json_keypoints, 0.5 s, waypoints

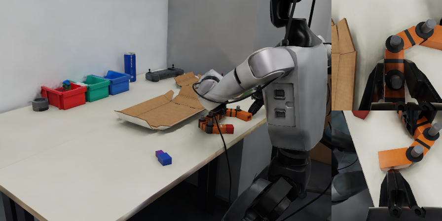R 181 -167 16, 28 66 -70, 92 -39 -1, 0. L 270 -102 17, -1 -65 -76, -100 2 0, 28. Camera -319 966 478, 58 -73 -35, -78 -62 0
{"right": {"points": [147.8, -246.7, 99.7, 172.0, -163.3, 16.3, 190.4, -171.2, 16.2]}, "left": {"points": [271.6, -24.7, 108.7, 245.8, -101.7, 17.1, 293.7, -102.7, 17.0]}}

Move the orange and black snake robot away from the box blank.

{"right": {"points": [145.1, -220.5, 98.2, 168.5, -135.7, 15.9, 186.9, -143.4, 15.6]}, "left": {"points": [270.4, -24.7, 108.7, 258.9, -101.0, 16.2, 278.9, -101.3, 16.2]}}
